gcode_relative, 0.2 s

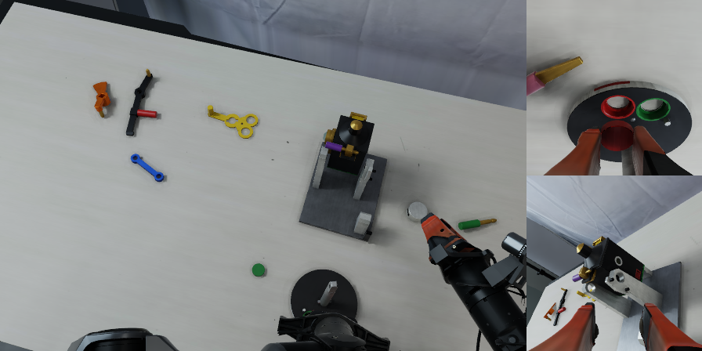R 375 -221 181, 80 53 -26, 17 -64 -75, 32. L 219 -105 50, 37 2 -93, -4 100 0, 22. Camera 68 -32 895, 41 10 -91, 25 -97 0

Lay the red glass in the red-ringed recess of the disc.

T1 G91 G1 X0.0 Y0.0 Z0.0 A0.0 B0.0 C0.0 S32.5
T2 G91 G1 X1.3 Y-0.6 Z-5.3 A-0.1 B0.3 C0.0 S0.0
